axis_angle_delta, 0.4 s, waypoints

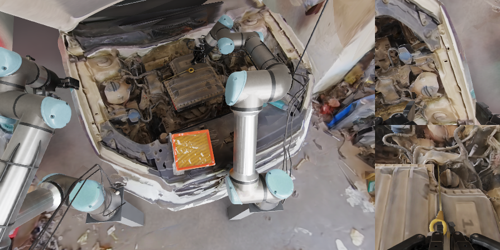R 765 -95 170, 3 52 -86, 94 28 20, 10. L 380 456 416, 47 2 -88, -4 100 0, 87. Camera -192 -3 1046, 51 -3 -86, -6 -100 0

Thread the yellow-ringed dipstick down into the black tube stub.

right position: -0.5 1.8 -4.1; rotation: 0.88 0.46 -0.08 9.7; gripper: 4.2
left position: 0.0 0.0 0.0
